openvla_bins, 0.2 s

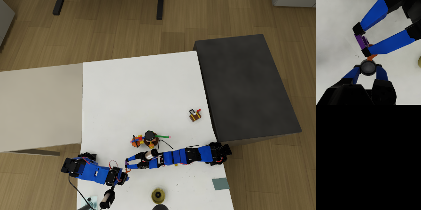R -130 264 750, -99 11 3, -8 -81 58, 21. L -154 320 755, 5 34 94, 92 34 -18, 30. Camera 894, -1 -33 -94

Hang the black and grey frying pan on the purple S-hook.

128 128 128 128 128 128 23 128 128 128 128 128 128 44
